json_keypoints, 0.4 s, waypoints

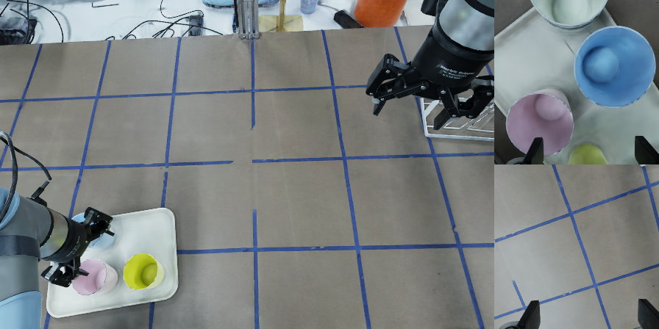R 454 -250 356, -1 3 -100, -31 -95 -2, 85. L 296 327 124, 0 0 -100, 90 -44 0, 85. Camera 181 -17 792, 42 4 -91, -1 -100 -5
{"right": {"points": [454.5, -253.3, 476.2, 469.9, -200.2, 357.6, 437.4, -299.6, 354.9]}, "left": {"points": [295.3, 327.2, 243.9, 342.4, 303.9, 124.0, 248.7, 350.4, 123.8]}}

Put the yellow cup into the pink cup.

{"left": {"points": [259.3, 242.5, 244.8, 306.5, 219.3, 125.0, 212.8, 265.8, 124.7]}}
